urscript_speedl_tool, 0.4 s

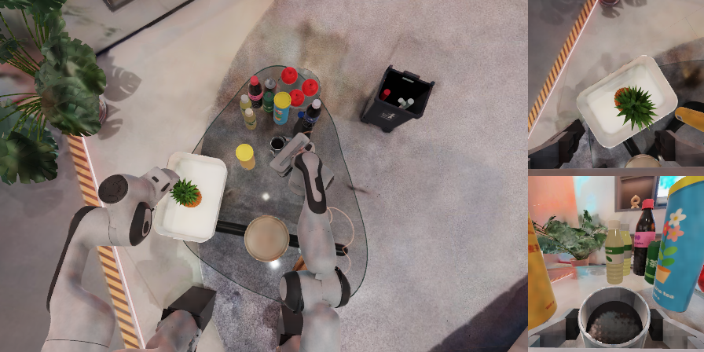R 45 1176 330, -69 33 64, 68 1 73, 61. L -361 915 76, 0 100 0, 66 0 75, 78. Camera 1234, -2 99 16, 100 2 0

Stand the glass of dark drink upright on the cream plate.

speedl(in_tool([0.013, -0.068, -0.093, 0.16, 0.01, -0.05]), a=5) # right
rq_move(68) # right
speedl(in_tool([0.000, 0.000, 0.000, 0.00, 0.00, 0.00]), a=5) # left
rq_move(0) # left
